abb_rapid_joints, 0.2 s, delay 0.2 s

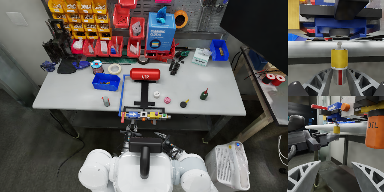R joints 58 56 -101 -98 24 -32 40, 297 -54 -76, 56 83 0, 83 -56 0, 45. L joints 127 -101 -87 -97 12 -39 -5, 398 92 -55, 98 -9 16, -9 -100 0, 18. Camera -143 2 1061, 56 2 -83, 5 -100 1
T_ROB_R: MoveAbsJ [57.8,56.1,-101.4,-98.1,23.7,-32.1,39.8], vmax, fine, tool0;
T_ROB_R: g_MoveTo 44.9;
T_ROB_L: MoveAbsJ [126.7,-101.5,-87.0,-96.9,12.2,-39.1,-4.6], vmax, fine, tool0;
T_ROB_L: g_MoveTo 18.0;

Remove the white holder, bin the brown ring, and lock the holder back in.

T_ROB_R: g_MoveTo 46.0;
T_ROB_L: MoveAbsJ [128.1,-100.3,-85.6,-99.9,11.9,-37.1,-3.3], vmax, fine, tool0;
T_ROB_L: g_MoveTo 0.0;
